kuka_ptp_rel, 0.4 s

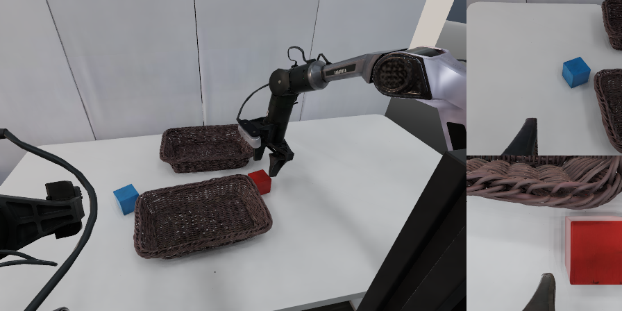R joints 24 126 -97 9 63 -82, 391 -92 89, -6 17 -98, 98 21 -2, 73. L joints 4 1 -29 -3 61 1, 116 303 296, 88 2 -48, 4 -100 2, 99. Camera -146 114 517, 80 -18 -58, -21 -98 0

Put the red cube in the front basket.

R: PTP_REL {A1 0.30, A2 2.16, A3 1.51, A4 0.35, A5 -3.64, A6 -0.39}
R: GRIP(72.4)
